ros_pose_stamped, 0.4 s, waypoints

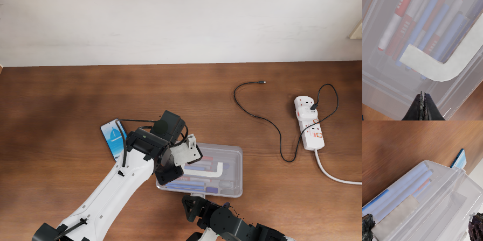R 180 18 96, 53 59 -61, 11 66 74, 84. L 272 89 140, 9 -16 -98, -91 -42 -2, 0. Camera 58 47 878, 45 1 -89, 0 -100 -2
right_pose: {position: {x: 0.1797, y: 0.0185, z: 0.0958}, orientation: {x: 0.161, y: 0.881, z: 0.379, w: 0.232}}
right_gripper: {position: 0.0840}
left_pose: {position: {x: 0.2718, y: 0.0890, z: 0.1396}, orientation: {x: 0.838, y: -0.538, z: 0.081, w: 0.041}}
left_gripper: {position: 0.0000}

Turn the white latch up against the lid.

right_pose: {position: {x: 0.2076, y: 0.0257, z: 0.1265}, orientation: {x: 0.209, y: 0.856, z: 0.382, w: 0.278}}
right_gripper: {position: 0.0836}
left_pose: {position: {x: 0.2700, y: 0.0879, z: 0.1259}, orientation: {x: 0.840, y: -0.538, z: 0.063, w: 0.046}}
